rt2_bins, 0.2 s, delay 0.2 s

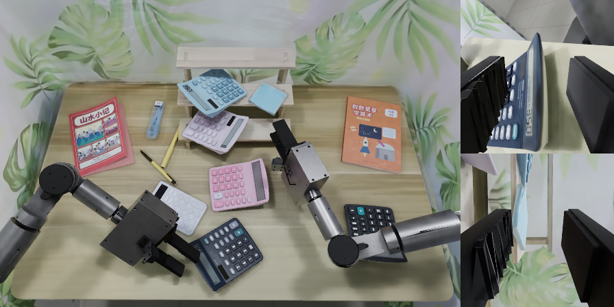R 511 -46 133, 94 34 0, 0 -1 100, 36. L 233 166 68, -46 -74 -49, -42 67 -62, 42. Camera 118 81 779, 46 -2 -89, -2 -100 1

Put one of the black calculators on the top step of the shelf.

0 128 128 128 128 128 128 129 127 121 120 128 128 128 134
